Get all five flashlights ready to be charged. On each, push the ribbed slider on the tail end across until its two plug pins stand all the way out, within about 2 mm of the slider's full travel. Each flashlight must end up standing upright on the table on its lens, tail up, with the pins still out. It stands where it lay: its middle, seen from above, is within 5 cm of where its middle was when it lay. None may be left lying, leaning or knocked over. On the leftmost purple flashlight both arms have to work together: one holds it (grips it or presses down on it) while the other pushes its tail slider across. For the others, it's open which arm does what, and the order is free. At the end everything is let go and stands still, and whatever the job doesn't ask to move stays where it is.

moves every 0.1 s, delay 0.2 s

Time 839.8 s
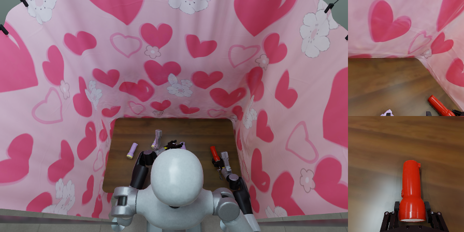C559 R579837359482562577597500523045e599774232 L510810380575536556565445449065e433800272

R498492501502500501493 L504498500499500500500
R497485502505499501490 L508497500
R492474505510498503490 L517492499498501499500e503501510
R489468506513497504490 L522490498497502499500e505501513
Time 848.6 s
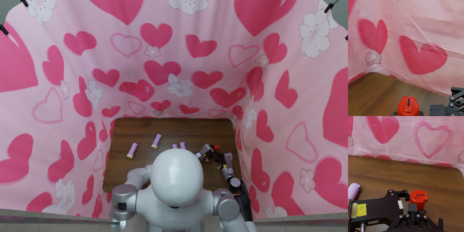C559 R575807363480533592598500521000e594770224 L579821372584527548550499413037e451788316

R502503501 L500505498
R502502500 L500503498
L500502499
R501502499 L500502499
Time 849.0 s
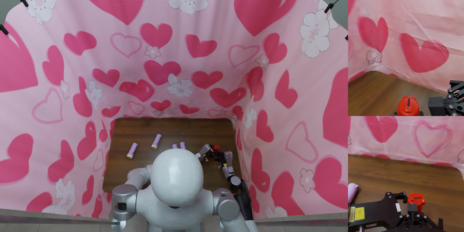C559 R576807364481534592598500521000e594770225 L579822372584526548550500413037e451788316

R500502499 L500502499
R500502499 L500502499
R501502499 L499502499
R501503499 L499502499
R501503499 L499502499
R501503499 L499502499
R501503499 L499502499
R500503499 L499502499
R500502499 L500502499
hold
R499503507
R497504515
R496503519
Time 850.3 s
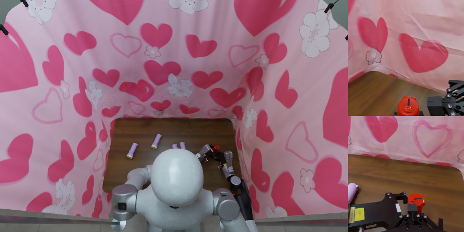C559 R576807365481535592598500521000e595771227 L579822372584526548550500413037e451788316

R495502520
R497507513
R499510506
R501510501
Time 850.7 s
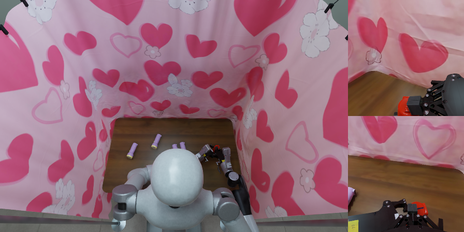C559 R574809372481535592598500521000e596776232 L579822372584526548550500413037e451788316

R501509500
R504509500
R507509500
R510508501
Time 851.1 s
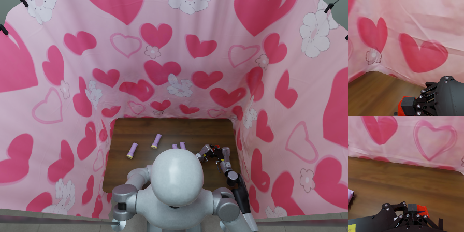C559 R574809373480533592598500521000e597777233 L579822372584526548550500413037e451788316

R512508502
R513508503
R512508502
R509508501
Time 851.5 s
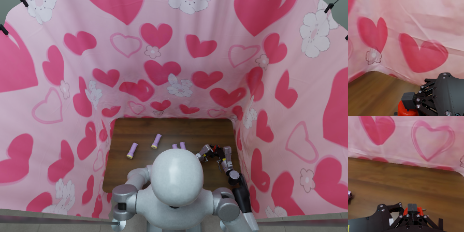C559 R577809374480533592598500521000e597777234 L579822372584526548550500413037e451788316

R507508500
R507501499
R506493499
R503492491
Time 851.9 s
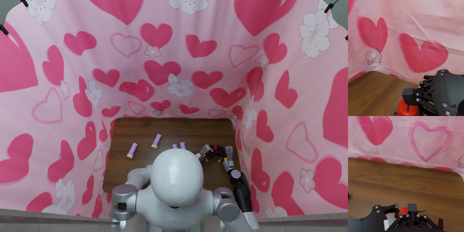C559 R579809375480534592598500521000e598776234 L579822372584526548550500413037e451788316

R498493485
R498498483
R498499486
R498499489
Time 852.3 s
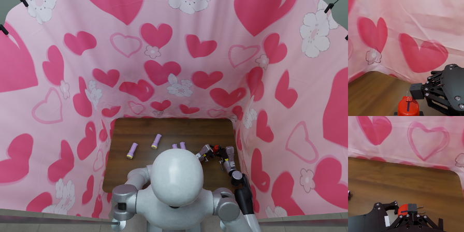C559 R579806370481535592598500521000e597774231 L579822372584526548550500413037e451788316

R499499490
R499499491
R499500492
R499499492
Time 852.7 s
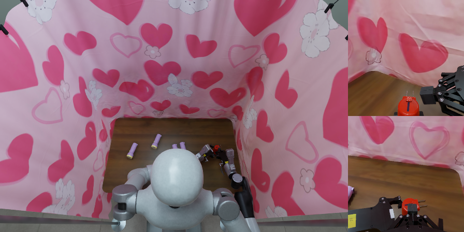C559 R579806367481535592598500521000e596772227 L579822372584526548550500413037e451788316

R499499493
R500500496
hold
hold
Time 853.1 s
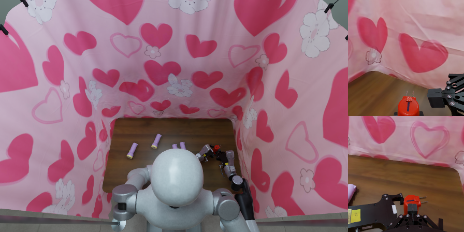C559 R578805364481535592598500521000e595770225 L579822372584526548550500413037e451788316

hold
R499500500500500500510 L499501500500500501524
R497500501500500500510 L499501500500500501524
R495500503500500500515 L498497501500500499520
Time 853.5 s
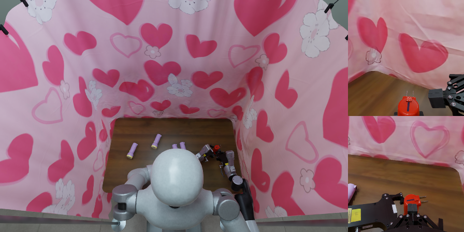C559 R578805364481535592598500521001e595770225 L579823372583528548550500413041e451788316

R494499505500500500508 L496493501501500498506
R493499506500500500511 L486488495
R492499506500500500508 L477483489
R492499505500500500512 L470482495497498498500
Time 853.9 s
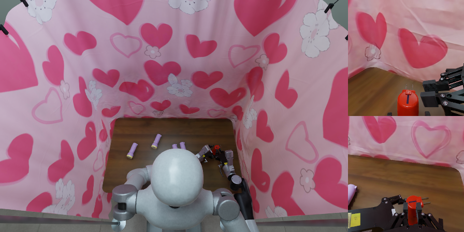C559 R576806366481535592598500520017e595771226 L576823370584528547549500413061e447789315

R493498505500499499508 L467480501494497497500
R495498504500499499505 L475480507496497497500
R495498504500500500508 L476480512494496497500
R494499503500500500507 L473477515491495495500
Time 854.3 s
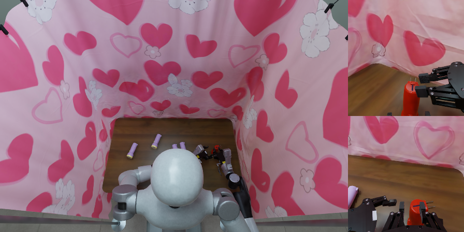C559 R574805367481536591598499521028e595773228 L565819368583530547551493414061e436789313

R494499503500500500505 L471476519491494495500
R495500504500500500508 L471478518491495496500
R495499504500500500508 L471475518491495495500
R495499504500500500505 L471476519492494495500
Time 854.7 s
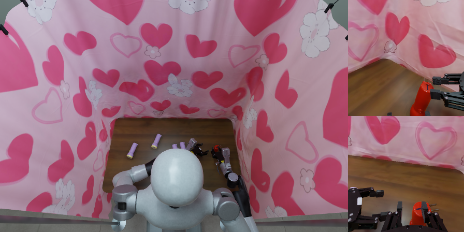C559 R572805368481536591598500521036e596774229 L556814372581534547555480419061e429788312

R495499504500500500508 L471477518491494496500
R495499504500499500507 L470477518490494496500
R495499504500499500505 L470476519492494496500e489500493
R495500504499500500509 L470476519492495496500e491500493
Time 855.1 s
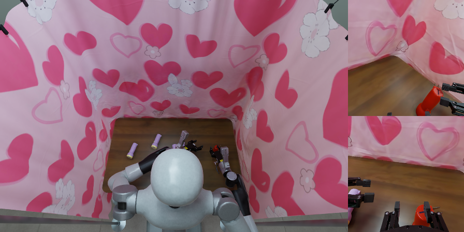C559 R570805370481536591598500521047e596776231 L543808378579539547560463429061e422787311

R495500504499500499508 L471477518491495495500
R495498504500500500505 L472477519493494496500
R497499502 L482483513496496498500
R497499502 L486484511497497498500
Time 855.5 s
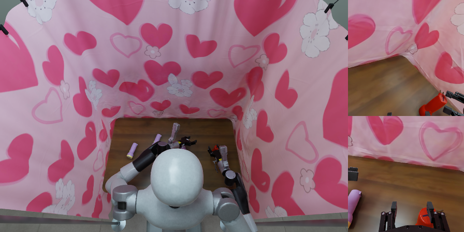C559 R569805371481537591598500521055e596777233 L532802384578543546562451439061e418787309

R497500502 L486485510497497497500
R497499502 L485484512498496497500
R498500502e504499503 L487486510498497498500
R499499502e505499503 L490487508498498499500
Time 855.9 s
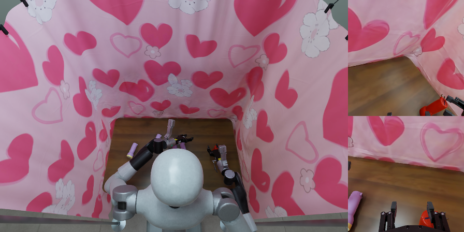C559 R568805372481537591598500521055e596777234 L527799387578544545563445445061e416786309

R498500501 L492488508
L493488508500498498500
R499500501 L493489507
L492489507499498499500
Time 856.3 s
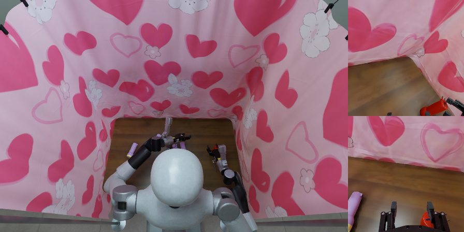C559 R567805372481537591598500521055e597777234 L524797388578545544563442448061e416786309

R499500501 L493490507
L495490507
L497492505
L498493504
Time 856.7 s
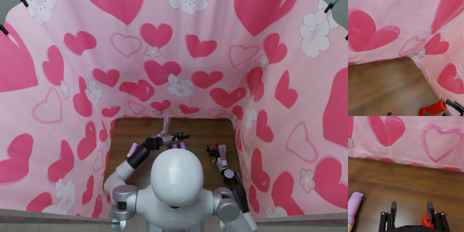C559 R567805372481537591598500521055e597777235 L522796389577546544564441450061e415785309

L499492504
L499492504
L499492504
L499492504
L499492504
L499494503
L500496502
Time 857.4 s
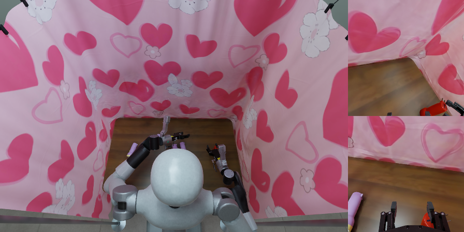C559 R567805373481537591598500521055e597778235 L521795390577546545564441450061e415785309

L500498502
L500498501
L500498501
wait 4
R497503499e501500501
R489510496498500500500e499502501
R478520492495499500500e497504502
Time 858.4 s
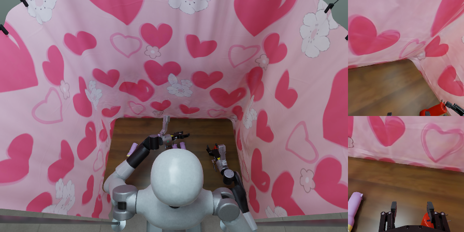C559 R566805373481537591598500521055e597778235 L521795390577545545564441450061e415785309

R467527488494499500500e494507503
R457529483494499500500e493508503
R450530479493499500500e492509503
R447526476493498500500e492509504
